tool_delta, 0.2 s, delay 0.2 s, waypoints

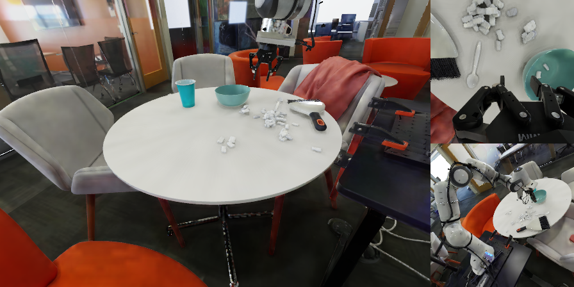R 188 218 858, -15 99 4, -98 -16 14, 51. Camera 347, -3 54 84, 100 6 0

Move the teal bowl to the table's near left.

R468537516497501502501
